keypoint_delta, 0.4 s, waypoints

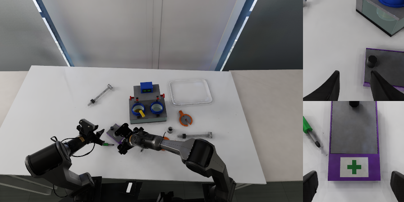R -118 911 347, -38 87 31, 63 0 78, 92. L -264 882 397, 43 56 71, 85 3 -53, 40. Camera 960, 1 84 55, 100 -1 0

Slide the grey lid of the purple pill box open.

R500500500497500497503500504 L525520514514500481529502487
